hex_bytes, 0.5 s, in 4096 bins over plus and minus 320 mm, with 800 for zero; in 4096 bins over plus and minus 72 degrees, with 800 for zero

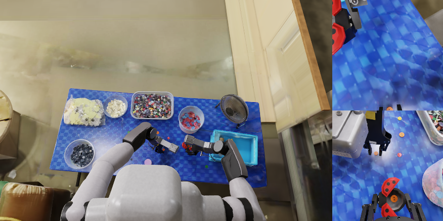R 147 1305 254, -53 83 18, 32 0 95, 52. L -2 1402 258, 31 93 -18, -49 0 -87, 26. Camera 1419, 1 94 34, 100 -1 0

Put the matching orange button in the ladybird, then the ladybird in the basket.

800800800800800800D907FF80180E7FC8027FFA38
